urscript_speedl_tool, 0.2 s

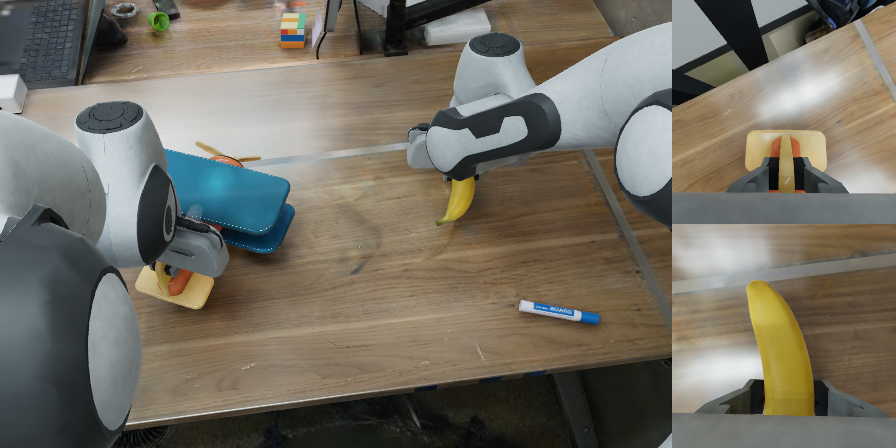R 222 823 673, 2 100 0, 100 -2 1, 36. L -244 741 438, -2 100 -6, -95 0 31, 10. Camera 882, 0 82 57, 100 0 0

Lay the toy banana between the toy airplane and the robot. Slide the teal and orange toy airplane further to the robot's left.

speedl(in_tool([0.000, 0.000, 0.000, 0.00, 0.00, 0.01]), a=5) # right
rq_move(147) # right
speedl(in_tool([0.004, 0.009, 0.000, -0.01, 0.01, -0.01]), a=5) # left
rq_move(236) # left
